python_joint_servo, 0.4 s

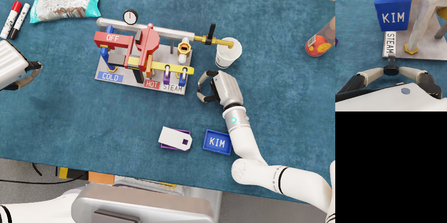R joints 30 -107 10 -73 -66 59 5, 378 -108 35, 1 79 -62, 100 1 3, 24, tips -4 74 125, -2 122 131, -9 86 77, -27 85 72, -46 91 69. L joints -14 -47 -5 -102 114 64 10, 289 316 189, 16 -12 -98, 78 -59 20, 0, tips -2 84 129, 0 111 136, 10 86 85, 28 87 81, 46 93 78. Camera 127 -52 755, 22 4 -97, 15 -99 -1
right.servo_j([0.516, -1.867, 0.173, -1.266, -1.146, 1.029, 0.084])
right.gripper.move(0.024)
right.move_thumb(-0.004, 0.074, 0.125)
right.move_index(-0.002, 0.122, 0.131)
right.move_middle(-0.009, 0.086, 0.077)
right.move_ring(-0.027, 0.085, 0.072)
right.move_little(-0.046, 0.091, 0.069)
left.servo_j([-0.242, -0.821, -0.090, -1.783, 1.991, 1.117, 0.169])
left.gripper.move(0.000)
left.move_thumb(-0.002, 0.084, 0.129)
left.move_index(0.000, 0.111, 0.136)
left.move_middle(0.010, 0.086, 0.085)
left.move_ring(0.028, 0.087, 0.081)
left.move_little(0.046, 0.093, 0.078)

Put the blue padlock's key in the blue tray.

right.servo_j([0.493, -1.767, 0.097, -1.405, -1.188, 1.080, -0.117])
right.gripper.move(0.000)
right.move_index(-0.002, 0.121, 0.131)
left.move_index(0.000, 0.110, 0.136)
